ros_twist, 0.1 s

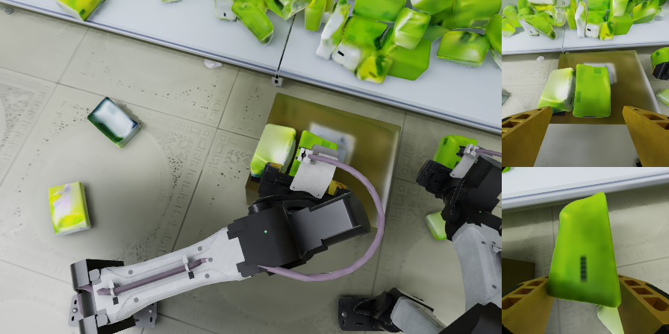R 309 -462 114, 60 -30 -75, -44 -90 0, 70. L 248 -105 287, 72 -20 -66, -29 -96 -3, 93. Camera 64 -10 891, 32 1 -95, 1 -100 0

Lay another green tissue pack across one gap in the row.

right_twist: {linear: {x: 0.003, y: 0.030, z: 0.092}, angular: {x: 0.01, y: 0.02, z: -0.04}}
right_gripper: {position: 0.029}
left_twist: {linear: {x: -0.007, y: 0.077, z: 0.013}, angular: {x: -0.04, y: -0.01, z: 0.02}}
left_gripper: {position: 0.094}
